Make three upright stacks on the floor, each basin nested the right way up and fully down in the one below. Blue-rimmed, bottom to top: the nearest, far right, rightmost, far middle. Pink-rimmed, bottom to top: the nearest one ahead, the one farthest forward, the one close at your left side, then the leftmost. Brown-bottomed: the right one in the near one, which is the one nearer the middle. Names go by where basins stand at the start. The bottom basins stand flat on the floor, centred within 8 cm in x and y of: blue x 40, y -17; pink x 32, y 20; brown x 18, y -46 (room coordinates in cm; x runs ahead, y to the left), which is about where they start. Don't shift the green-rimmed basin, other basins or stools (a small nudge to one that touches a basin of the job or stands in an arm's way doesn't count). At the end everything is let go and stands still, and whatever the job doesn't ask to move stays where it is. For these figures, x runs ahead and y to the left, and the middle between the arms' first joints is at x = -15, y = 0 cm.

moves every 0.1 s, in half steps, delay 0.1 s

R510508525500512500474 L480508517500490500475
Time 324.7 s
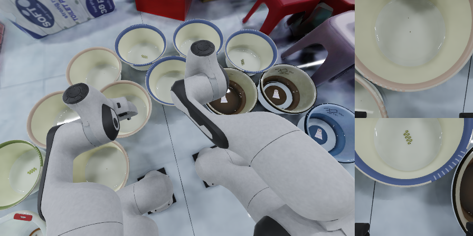C574 R519657330500600502593499537079e560572223 L434658293500600499593500537079e477572189

R520518549499526502474 L459516535500482500475
R526524567499530502490 L444522548500478500489
R524522567497528501510 L448522548500478500510
R521516560500528500500 L451516542500478500500
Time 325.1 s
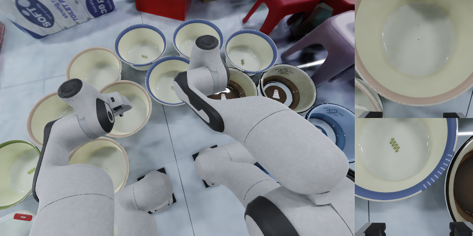C574 R523661341499600501598500517052e556569232 L425662301500600499586500551052e473568200

R522516561500530500500 L451516542500478500500
R523518564500530500500 L449516546500478500500
R523518564499530502500 L451516547500480500500
R523518564499528502500 L450514544500480500500
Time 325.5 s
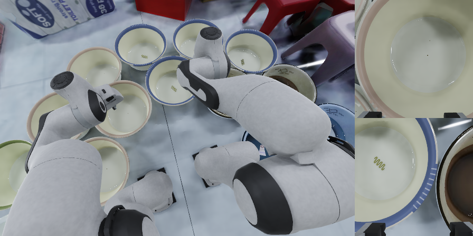C574 R528665353499600501600501494052e552566245 L415665309500600499577500564052e467566213

R522518561499528502500 L448516543500478500500
R522516563500530500500 L450516544500478500500
R523516564500530500500 L452516545501478498500
R524516562499528502500 L451516547501478498500
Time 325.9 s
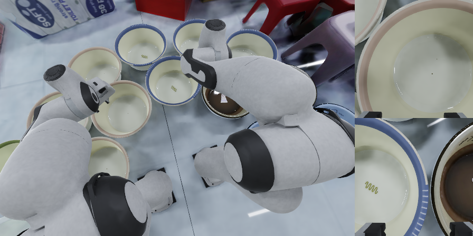C574 R533668366499600502596502473052e549566258 L404669318500600500565500576052e460566225

R524518562499528502500 L449516546500478500500
R523518564499530502500 L449516546500478500500
R523518564500530500500 L450516544500478500500
R523518564502530501500 L450518544500478500500
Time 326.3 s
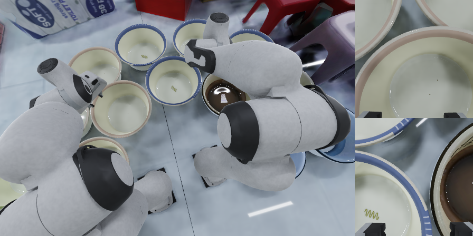C574 R539672378498600502588502452052e548568271 L394672327500600500551500586052e453569237

R524520562502530501500 L450520544500478500500
R522522561499528502500 L452520545500478500500
R522522563499528502500 L450520544500480500500
R522522563499530502500 L450520544501480498500
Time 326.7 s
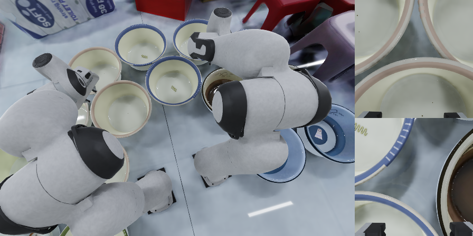C574 R543676391498600503575504434052e547572283 L384676335500600500537500593052e446574247

R522524561500530500500 L453522543501478498500
R523526559500528500500 L451524542500478500500
R522528561502528501500 L454526541500478500500
R513516536501516503500 L475516527500488500500
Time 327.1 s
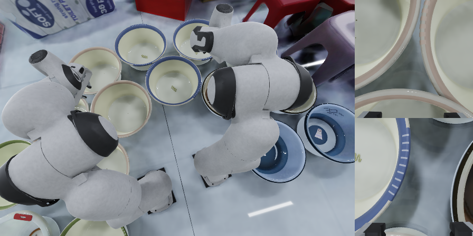C574 R548682403498600504559504419052e546577293 L374681343500600501521499598052e440580256

R511516531499514502500 L477514522500490500500
R511514531499518502500 L477512522500486500500
R516520540500518500500 L470520527500486500500
R509516522500510500500 L482516518499494497500
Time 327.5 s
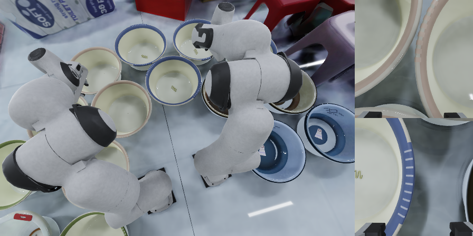C574 R551685410498600504549505413052e546581299 L369685348500600501512500599052e437584260

R503508515500508500500 L489508512501494498500
R506506514500510500500 L487504511501492498500
R508512520500510500500 L486512513500494500500
R507514517500508500500 L488514514498494499500
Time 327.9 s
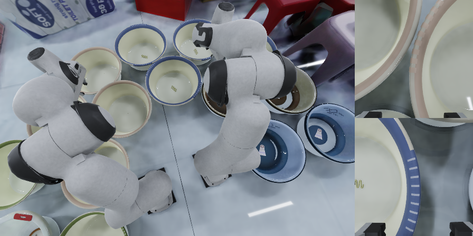C574 R552687413498600504544505410052e546584303 L366687350500600501508499600052e435587264

R504508513500506500500 L490508511
R505508512500506500500 L491506509500496500500
R504510513500508500500 L491508509500494500500
R504510513500506500500 L491510509
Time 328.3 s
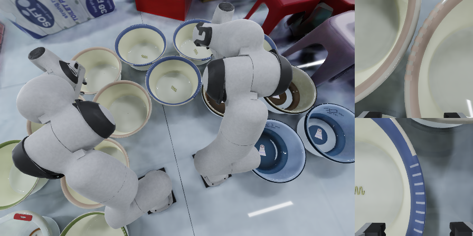C574 R553689415498600505539505408052e546586305 L364688351500600500504500600052e434590266

R503504508 L494504508
L498502504
hold
hold
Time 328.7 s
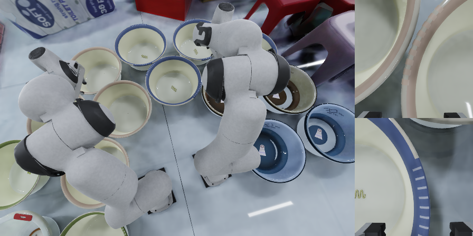C574 R553689416498600505538505408052e546588307 L363689352500600500504500600052e432592267

hold
R500528500 L502528501
R499558502 L500556500
R498578504 L499578502
R497574505 L499574502
R497554505 L501554503
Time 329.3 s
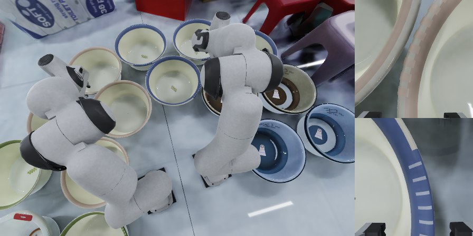C574 R553703416499600504538504408052e545592311 L364702352500600500504500600052e431595270

R500546504 L501544503
R500534504502500501483 L501532503502500501483
R500524504502500501483 L498524504502500501483
R498510504499500502461 L499510502503500499460
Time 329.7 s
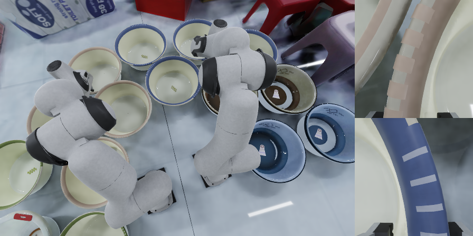C574 R553710416499600505538505408028e545596314 L364709352500600500503500600026e429599272

R499504502499500502472 L499504502501500498474
R500502500500500500477 L500502500500500500476
R498508495498498499477 L501504498498500499477
R498498495498498499478 L493502505498500499477
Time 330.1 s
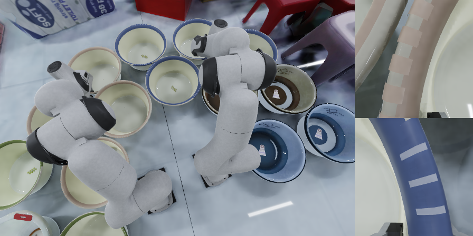C574 R553710417498600506537506407023e545596315 L363709353500600501504499600024e429600273

R498490495 L482500513
R497472496509498505490 L474500520
R499458497520500508490 L474500520
R499456493528500512480 L487480511514498498490
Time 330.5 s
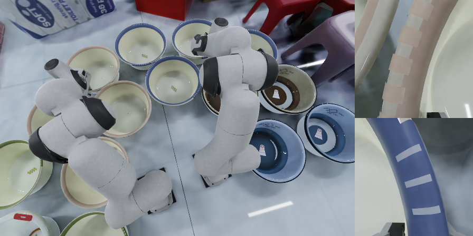C574 R552704418495599513537514408016e546593312 L359708356500600501504499600023e427600272

R500458491526500511484 L496460503530498499490
R499456497528500512486 L502446492538500500479
R497454496526500511488 L506446489537502499484
R497454492526498511490 L508448497538502497488
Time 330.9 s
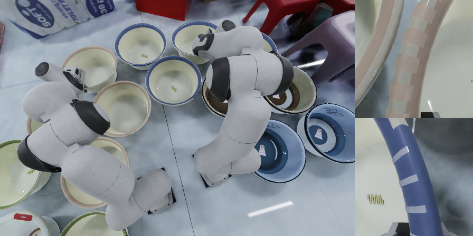C574 R552695417488594531535533413008e550586305 L358698357501597524503476597011e426595266

R496454491528498512492 L508446497539500498490
R494446490528500512492 L509444491538500500492
R495444488524502510492 L509440491538500500493
R489434478513500505492 L517420484522500500493
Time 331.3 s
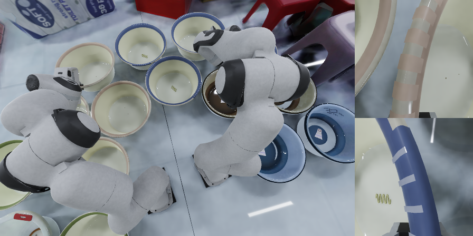C574 R551686415480586546532550420008e553580297 L360687356502587549502451587008e428586256

R485424472 L521402473506500501493
R481422463 L533392463
R482426461 L535400458
R492460476 L519450472
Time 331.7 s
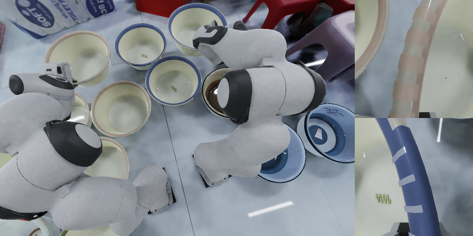C574 R547671408479585548533552421008e551574287 L365667349502586552503448586008e435578247

R501486494 L505486491
R506502505 L495508504
R503498506 L495500504
R502492505 L501490503
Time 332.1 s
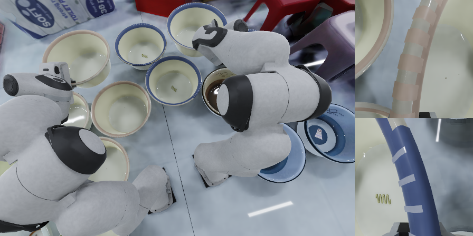C574 R547670407480586548533552421008e550572284 L366666348502586552502448586008e438575245

R501492503 L503494499
hold
hold
hold
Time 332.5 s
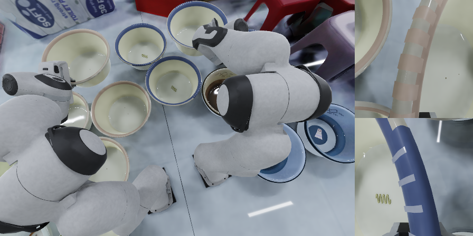C574 R547669407480585548533552421008e550572283 L366666348502586552503448586008e439575244

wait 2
R492500476500494500492 L511500474500508500493
R485500451498488499492 L523500451500516500493
R479498435498484499492 L532498433501518498493
R482494439500484500492 L530496437501518498493
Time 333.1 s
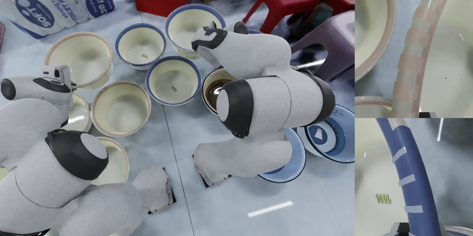C574 R544669399478586546539551423008e549570278 L369665340506586551510449585008e442573240

R484498444499484502492 L532498442500520500493
R482500443499484502492 L530500441500520500493
R480498442500484500492 L531498440500518500493
R478498442500484500492 L533498441501518498493
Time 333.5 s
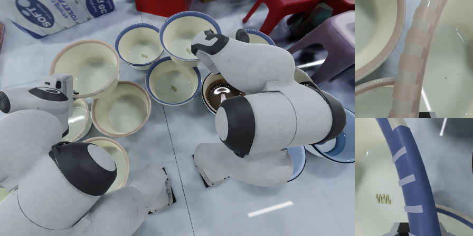C574 R540669388472586543547551428008e547568268 L376665328513586549522449583008e449569234

R478498442500484500492 L533498441501520498493
R477498443500484500492 L533498441501520498493
R477498443500484500492 L532498442500520500493
R476498442499484502492 L534498443500520500493
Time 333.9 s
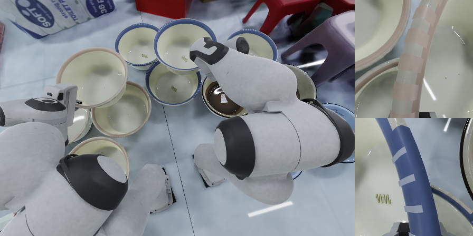C574 R536668375468586539556550434008e545566258 L382665316520586547534449579008e456567228

R477498443499484502492 L537502442498520499493
R477500443500484500492 L535506441498520499493
R477510445500484500492 L533518445500520500493
R476518447500484500492 L530528450500520500493
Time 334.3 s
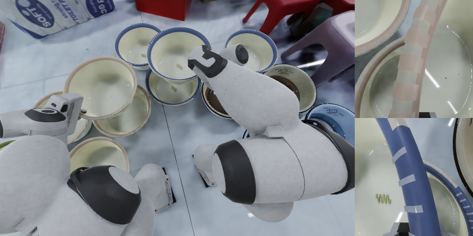C574 R531669364464587534564550441008e544566249 L389666304526587542546450574008e462566224

R482532457499484502492 L523544460500520500493
R484540465499484502492 L517552471500518500493
R490552479499486502492 L504562488500516500493
R494558490500486500492 L496568500500516500493
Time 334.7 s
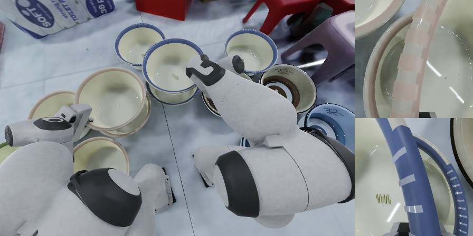C574 R527677355460587529570549448008e544566249 L393677297531587538556451567008e460566224

R501560503502488501492 L487566511501516498493
R503558511502488501492 L484562514501514498493
R503556513502492501492 L488558510500508500493
R498556508 L497558505
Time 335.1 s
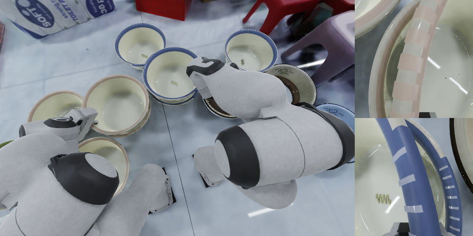C574 R528690356459587526574549454008e545566260 L390690299535587534562451562008e449568231

R496542503 L504542502
R498528504 L504530502
R504506502502500501514 L498508499503500499514
R507496499500500500513 L496498495503500499514
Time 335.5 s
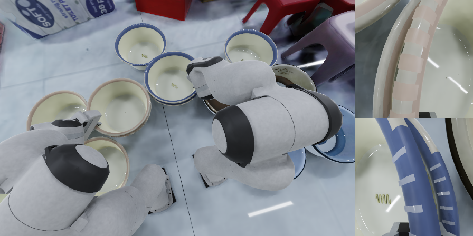C574 R528696356459587526574549454009e545567267 L391696299535587534562451562008e445570234

R509488496499500502528 L495490493501500498530
R509490491499500502515 L496490491501500498516
R512492490499500502525 L496492491500500500525
R511494492500500500516 L496494491500500500515
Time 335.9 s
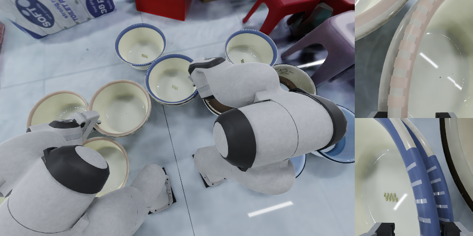C574 R530694355459587527574549454044e546567264 L389694298534587535561451562043e446570233

R514480489500498500509 L491482486498502499510
R520468488 L488468480
R514452489 L491450486
R505446494 L501446494
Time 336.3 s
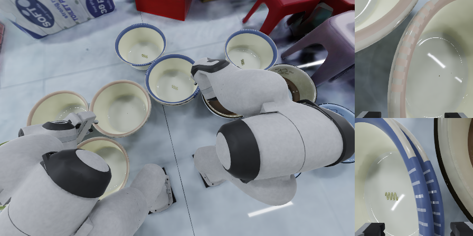C574 R533687354459587527574550455053e546566257 L386688295534587535562451562053e448569230

R497468496 L504470500
R499494497 L503494499
R502512496 L501510498
R501504503 L500506500
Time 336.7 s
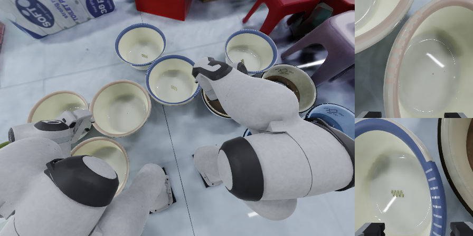C574 R533684353459587527574549454053e546566251 L387683295535587534562451562053e452568228

hold
hold
hold
hold
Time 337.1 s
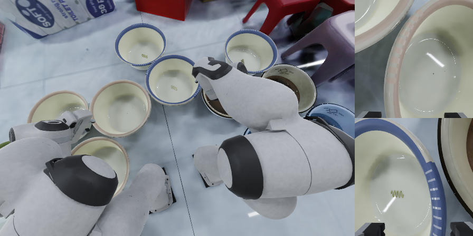C574 R533683353459587527574549454053e546566252 L387684295535587534562451562053e451568228

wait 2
R511502514495494493500 L490502488495484504500
R523504530491488486500 L479502476491470509500
R531504541488486485500 L478502468488464510500
R530504538489486486500 L482500470486464509500
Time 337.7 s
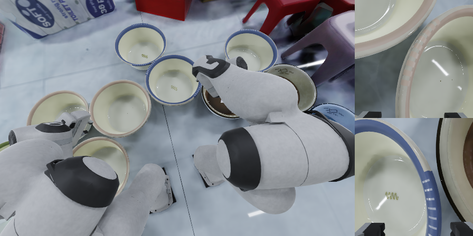C574 R537684358463591520581542458053e547566257 L383684291525590535551457574053e453567227

R527500534490486484500 L476500472486466509500
R527500534493486483500 L477500470486466509500
R528500537493486483500 L478498468486466506500
R530502538491486482500 L480498469484464505500
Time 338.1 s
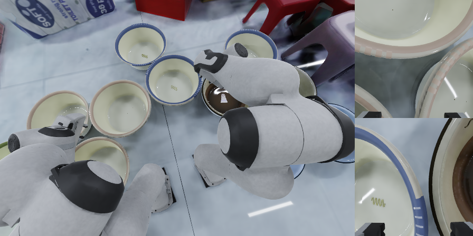C574 R543685365473595512589530466053e548567265 L378684286511595530532468589053e455567225

R530500538491486482500 L479498471485464503500
R528498537494486481500 L479498471485466503500
R529498535496486482500 L479496471485466503500
R529498535494486481500 L477496470483466502500
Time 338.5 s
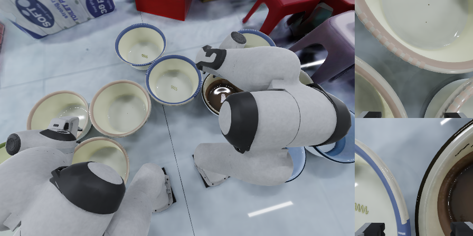C574 R549685373484599505595517475053e550569273 L373684280502598522508478597053e456567225

R530498538494486481500 L480496469484464501500
R532498539496486482500 L477496470485464499500
R530500538497486480500 L476496472483466498500
R531500536497488480500 L476498472483466498500
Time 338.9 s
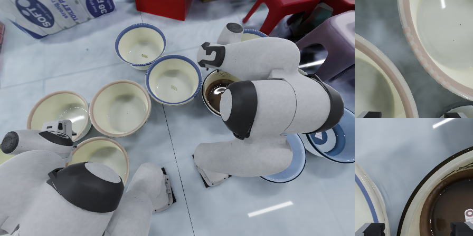C574 R555685380496600501599504486053e551571280 L368684274498599511482489598053e455567225

R527500539497488480500 L476500472484466496500
R527498539498486481500 L477500470485466494500
R530500538498486481500 L476500472486464493500
R528502537499486479500 L475500474486464493500
